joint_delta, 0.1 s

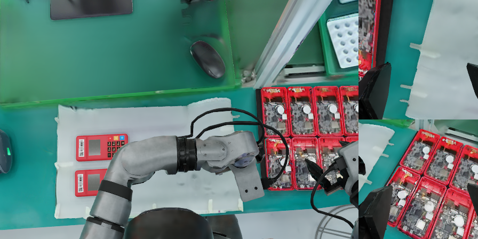R joints 20 -47 -59 -29 21 58 72, 187 -320 146, 69 30 -66, 39 -92 -1, 79. L joints -98 -3 -84 20 -2 13 -75, 184 -145 69, -9 -11 -99, -22 97 -9, 79. Camera 98 -5 939, 22 -1 -97, -7 -100 0

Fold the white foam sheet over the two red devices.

R500500500500500500500501 L443410441537534490497501
